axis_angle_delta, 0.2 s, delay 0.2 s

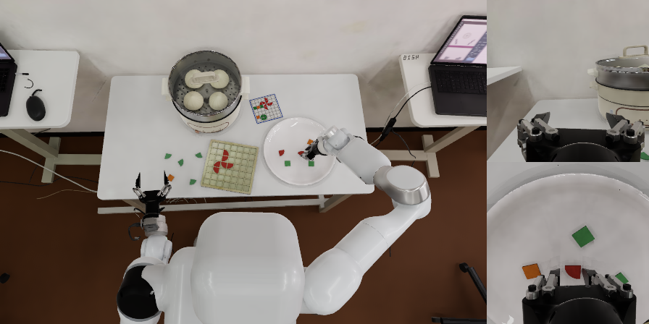R 531 -289 21, 19 25 -95, -79 62 0, 37. L 380 319 194, 97 15 -18, 14 -99 -8, 90. Camera 49 -21 1396, 30 0 -95, 2 -100 1

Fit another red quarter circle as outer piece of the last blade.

right position: -0.1 0.1 -0.3; gripper: 1.9
